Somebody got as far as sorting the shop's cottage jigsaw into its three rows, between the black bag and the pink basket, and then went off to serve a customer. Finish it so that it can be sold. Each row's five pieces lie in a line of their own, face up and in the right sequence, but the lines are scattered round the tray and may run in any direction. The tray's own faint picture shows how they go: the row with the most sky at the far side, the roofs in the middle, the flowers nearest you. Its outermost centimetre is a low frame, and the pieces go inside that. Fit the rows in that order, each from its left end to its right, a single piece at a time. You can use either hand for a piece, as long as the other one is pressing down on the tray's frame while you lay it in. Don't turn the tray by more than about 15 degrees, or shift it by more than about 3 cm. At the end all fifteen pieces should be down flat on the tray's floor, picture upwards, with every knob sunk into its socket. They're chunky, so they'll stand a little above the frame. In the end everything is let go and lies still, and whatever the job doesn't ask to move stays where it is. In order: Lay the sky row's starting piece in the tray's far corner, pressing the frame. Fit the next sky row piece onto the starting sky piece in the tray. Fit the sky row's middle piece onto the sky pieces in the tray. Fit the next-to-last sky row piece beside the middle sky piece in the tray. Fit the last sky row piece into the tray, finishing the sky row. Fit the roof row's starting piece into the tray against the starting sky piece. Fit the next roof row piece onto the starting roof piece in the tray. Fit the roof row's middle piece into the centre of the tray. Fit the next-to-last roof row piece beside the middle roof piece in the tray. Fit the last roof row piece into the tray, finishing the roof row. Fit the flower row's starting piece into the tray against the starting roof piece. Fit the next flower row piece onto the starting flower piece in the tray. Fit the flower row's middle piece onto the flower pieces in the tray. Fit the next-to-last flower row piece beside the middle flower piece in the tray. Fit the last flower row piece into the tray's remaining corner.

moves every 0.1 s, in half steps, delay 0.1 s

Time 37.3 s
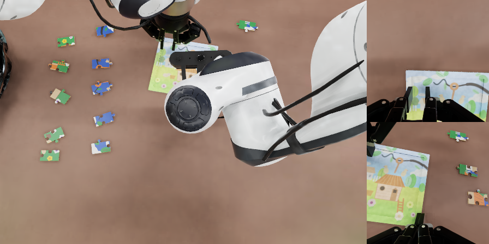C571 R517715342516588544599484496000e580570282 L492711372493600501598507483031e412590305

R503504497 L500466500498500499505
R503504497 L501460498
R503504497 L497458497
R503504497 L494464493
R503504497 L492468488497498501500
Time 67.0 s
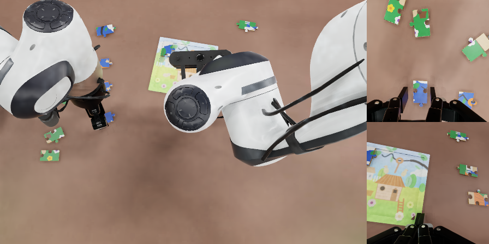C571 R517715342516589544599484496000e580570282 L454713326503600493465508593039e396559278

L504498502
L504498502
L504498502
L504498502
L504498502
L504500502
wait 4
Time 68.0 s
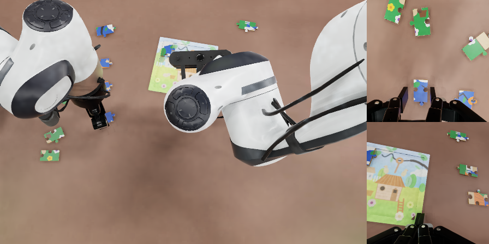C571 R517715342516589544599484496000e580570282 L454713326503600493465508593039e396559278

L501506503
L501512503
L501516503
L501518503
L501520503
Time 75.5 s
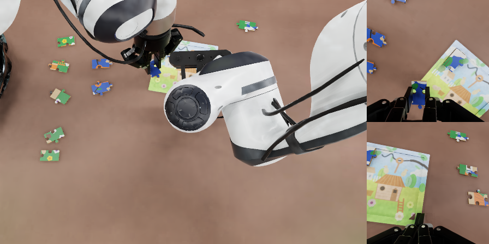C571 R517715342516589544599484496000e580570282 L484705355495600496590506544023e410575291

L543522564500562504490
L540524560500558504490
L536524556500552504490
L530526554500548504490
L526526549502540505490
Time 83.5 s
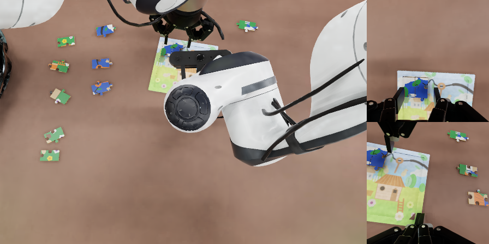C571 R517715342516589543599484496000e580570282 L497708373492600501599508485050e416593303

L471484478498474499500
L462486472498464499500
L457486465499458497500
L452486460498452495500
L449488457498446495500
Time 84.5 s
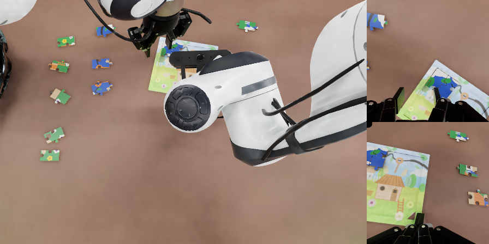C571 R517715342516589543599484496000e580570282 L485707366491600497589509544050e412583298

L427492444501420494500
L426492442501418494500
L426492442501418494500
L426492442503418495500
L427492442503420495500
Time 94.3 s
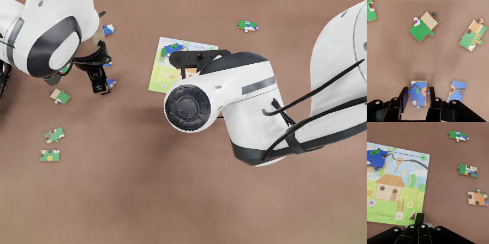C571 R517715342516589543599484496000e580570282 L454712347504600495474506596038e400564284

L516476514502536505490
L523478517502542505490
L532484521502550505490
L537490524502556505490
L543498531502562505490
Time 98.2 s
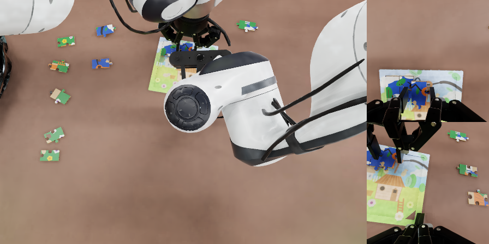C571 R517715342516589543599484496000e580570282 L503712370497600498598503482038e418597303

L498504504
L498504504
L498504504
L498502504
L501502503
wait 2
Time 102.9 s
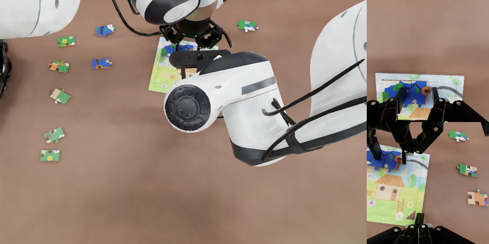C571 R517715342516589543599484496000e580570282 L504714371496600500599504484046e419599304

L495462496
L494458495
L492462494
L488466492498498504500
L483472490498492504500
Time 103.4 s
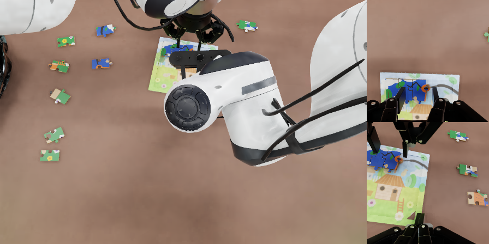C571 R517715342516589543599484496000e580570282 L504709372496600500599504484046e418598304

L479476488499486502500
L470480488499480502500
L460484486497474501500
L448486485497466501500
L442486482497458501500
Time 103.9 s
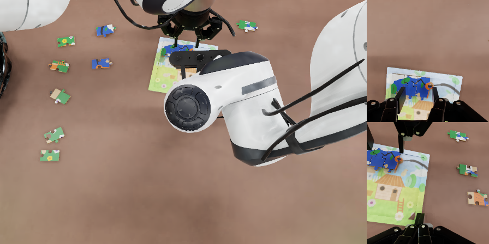C571 R517715342516589543599484496000e580570282 L502707372495600500600505495046e417595303

L437486480496450498500
L432486475495444497500
L427488473495438496500
L420488472495434496500
L415490470497428497500
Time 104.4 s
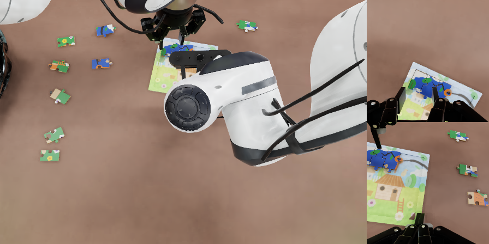C571 R517715342516589543599484496000e580570282 L492707371494600498596507528046e414589302

L411490468497424497500
L410490465497422497500
L410490465497422497500
L411490463497422497500
L413490464497420497500
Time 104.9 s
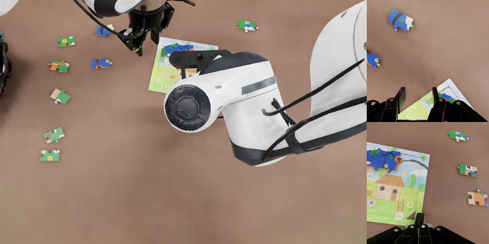C571 R517715342516589543599484496000e580570282 L477708369495600496572507569046e409580299

L415492465497422497500
L418494467497424497500
L425494468498430495500
L428496469500434496500
L435496470500440496500
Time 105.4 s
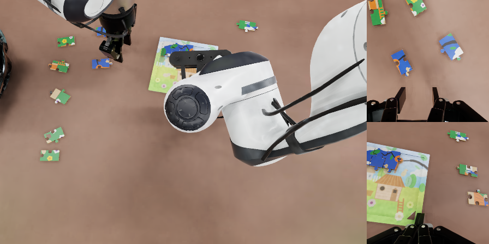C571 R517715342516589543599484496000e580570282 L463709367497600493532508594046e405574296

L441498471500444496500
L451498473498450495500
L456500475498456495500
L464500479500464496500
L469500481500470496500
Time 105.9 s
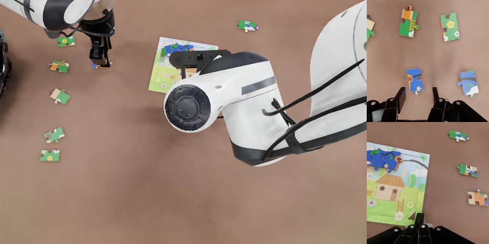C571 R517715342516589543599484496000e580570282 L454712365498600492501508600046e402571294

L478498481500478496500
L484496482500484496500
L490492484501490494500
L493490486501492494500
L493488486501494494500
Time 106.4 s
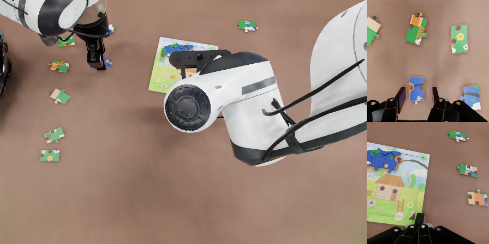C571 R517715342516589543599484496000e580570282 L451714364499600492492507599046e402570294

L493486486500494496500
L495486487500494496500
L494486489500494496500
L494486489500494496500
L492486488500494496500
L492486488500496496500
L492486488500496496500
L492486488500496496500
L492486488500496496500
L492486488500496496500
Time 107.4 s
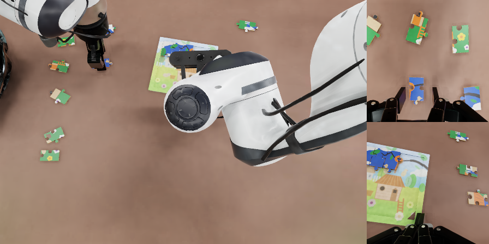C571 R517715342516589543599484496000e580570282 L451714364499600493491507599046e402570293

L494488489500496496500
L495490491
L496494494
hold
hold
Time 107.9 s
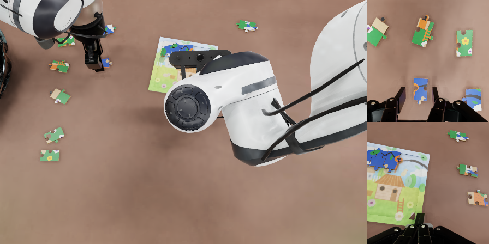C571 R517715342516589543599484496000e580570282 L450712362500600493488507599046e401569292

hold
hold
hold
L501508503499504497489
L501512503501504498489
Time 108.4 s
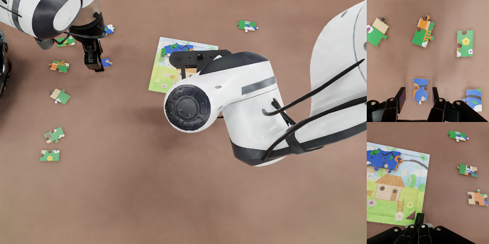C571 R517715342516589543599484496000e580570282 L450712362501600493488508599046e401568292

L498514504500504500490
L498516504
L500518504
L502520505
L502520505
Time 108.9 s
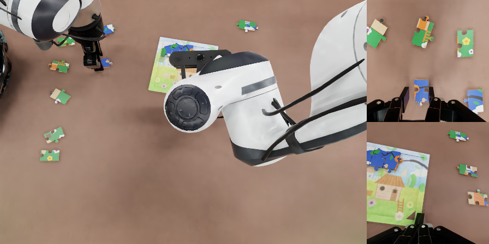C571 R517715342516589543599484496000e580570282 L450713362501600493490507599035e401568292

L504520506
L504520506
L504518506
L506516507
L506516507
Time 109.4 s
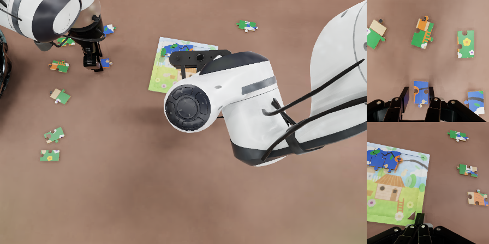C571 R517715342516589543599484496000e580570282 L450714362501600493490507599035e401569292

L506514507
L506514507
L506514507
L506514507
L506514507
L506514507
L506512505
L506506505
L506502505
L505498503
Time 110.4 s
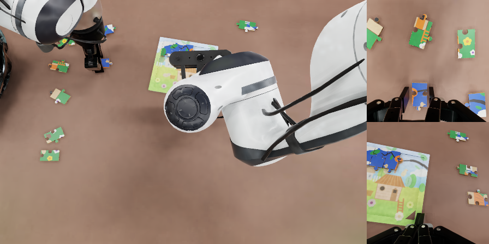C571 R517715342516589543599484496000e580570282 L450716362501600493490507599035e403570293

L504496502
L504496502
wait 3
L502498501498500499480
L502498501498500499480
L500498500498500499482
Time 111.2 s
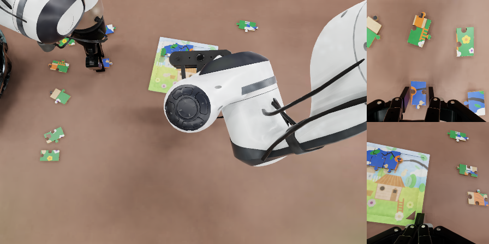C571 R517715342516589543599484496000e580570282 L450716363501600493491507599029e403570293

L498500499498500499492
L498500499498500499492
L498500499498500499492
hold
hold
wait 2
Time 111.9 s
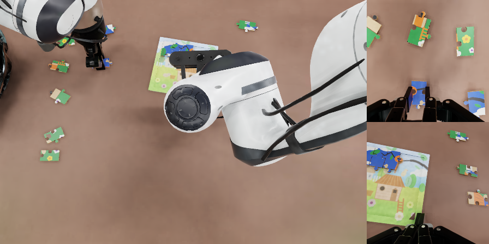C571 R517715342516589543599484496000e580570282 L450716363502600493491507599023e402570293

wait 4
L498496499
L499492497
L499486497
L501480498
L501472498
L503462499500502500490
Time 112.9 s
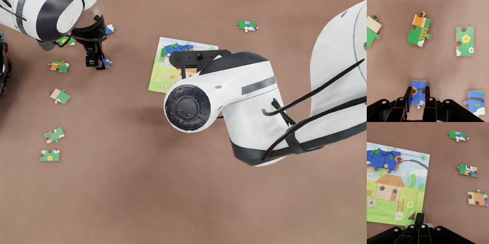C571 R517715342516589543599484496000e580570282 L451715363502600492491508599023e402570293

L505460498502508501490
L510458498502514501490
L516462499501522503490
L522468499503528503490
L532472502503536503490
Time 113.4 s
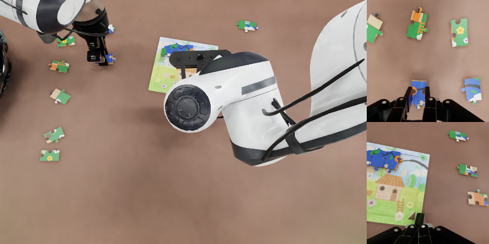C571 R517715342516589543599484496000e580570282 L454711363503600491497509600023e401569293

L538478504505544504490
L546482506505552504490
L550490510504556506490
L559496516506562507490
L565502521506566507490
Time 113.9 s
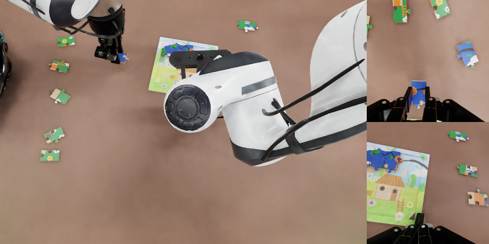C571 R517715342516589543599484496000e580570282 L463706362502600491527509596023e403570293

L571504524506572507490
L575506524506574505490
L578506527506578505490
L580506528506578505490
L580506528506578505490
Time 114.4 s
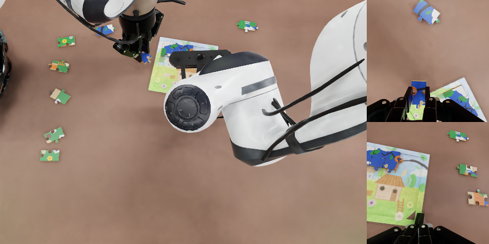C571 R517715342516589543599484496000e580570282 L478706363498600492568507573023e408576295

L581508529506578505490
L579510530506574505490
L577510529506572505490
L573512529506568505490
L570514530506564505490
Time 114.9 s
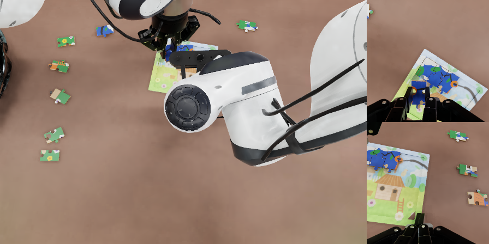C571 R517715342516589543599484496000e580570282 L493706365496600494594506533023e414586299

L564516529509558504490
L560516528509554504490
L550518525509546504490
L545518523506540505490
L535520520506532505490
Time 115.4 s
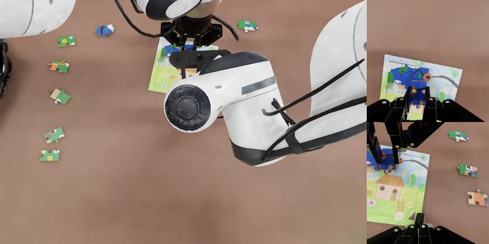C571 R517715342516589543599484496000e580570282 L504708367495600497600505498023e419596302

L530520521509526504490
L522520519509520504490
L515516516509514504490
L508510512508508506490
L504504511508506506490
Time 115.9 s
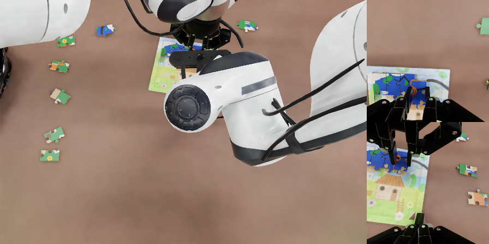C571 R517715342516589543599484496000e580570282 L509712368495600497599504484023e421603303

L502500510508504506490
L502500510508504506490
L500500509508504506490
L500500509508504506490
L501502507509502504490
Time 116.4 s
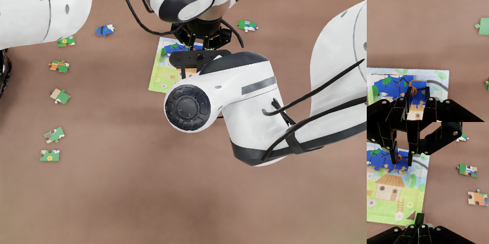C571 R517715342516589543599484496000e580570282 L509712368495600497598504483023e421604303

L501502507509502504490
L501502507509502504490
L501502507509502504490
L501502507509502504490
L501502507509502504490
L502502505507502503490
L503502503505500503490
L503502503
L503502503
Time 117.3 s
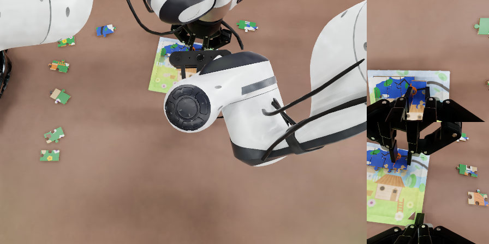C571 R517715342516589543599484496000e580570282 L509712369493600500598507481023e422604303

L504502502
L505502503
L505502503
L505502503
L505500503
L505500504
L504500502
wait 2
L503504503
L503506503
L503506503
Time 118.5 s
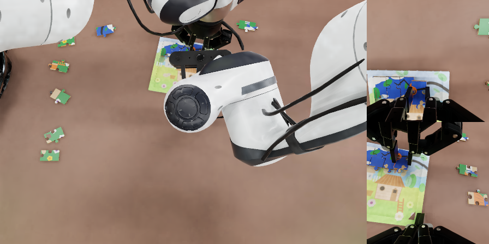C571 R517715342516589543599484496000e580570282 L509712369493600500598507481023e422604303

L503506503
L503506503
L503504503
L503504503
L503502503
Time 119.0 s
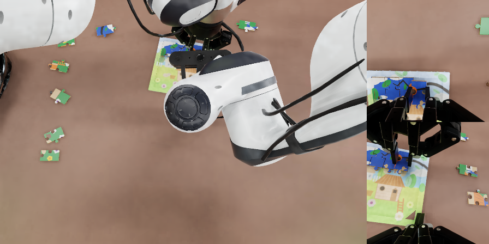C571 R517715342516589543599484496000e580570282 L509713369493600500598507481023e422605303

L503502503
L503502503
L503500503
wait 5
L499502502
L499504502
L499504502
L501504503
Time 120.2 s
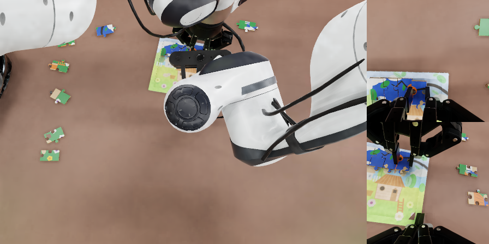C571 R517715342516589543599484496000e580570282 L509714369493600501598507482023e422605303

L500502504
L500502504
hold
L499502502
hold
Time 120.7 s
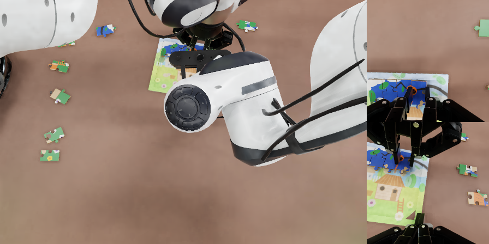C571 R517715342516589543599484496000e580570282 L510714369493600501598507482023e422606303

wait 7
L499500497
L499500497500498500490
hold
hold
hold
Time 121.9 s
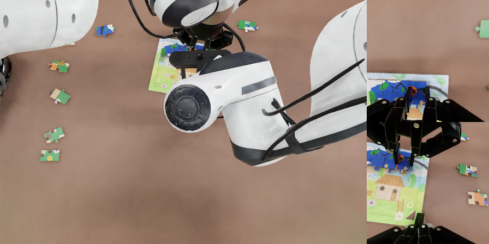C571 R517715342516589543599484496000e580570282 L510714370493600501598507482023e423606303

hold
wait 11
L498498499500500500514
L500498500500500500508
L500498500500500500508
hold
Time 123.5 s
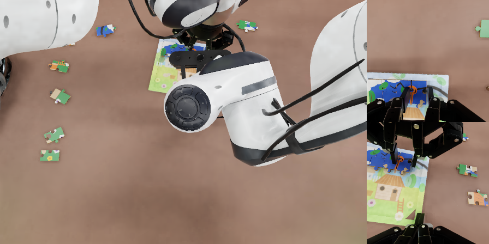C571 R517715342516589543599484496000e580570282 L510715370493600501598507483032e423606303

hold
hold
L500490500500500500511
L500484500500500500511
L500474500500500500511
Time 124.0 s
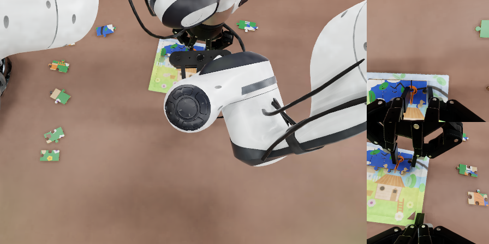C571 R517715342516589543599484496000e580570282 L510714370493600501598507483037e423606303

L498466499
L496462498
L494462495
L490468493497498503500
L488474492
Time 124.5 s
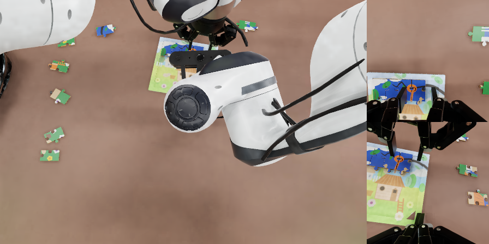C571 R517715342516589543599484496000e580570282 L511710370494600502598506483043e422604302

L483480494497492503500
L478484496497486503500
L470486497497480503500
L466486498496474500500
L457486498494466499500
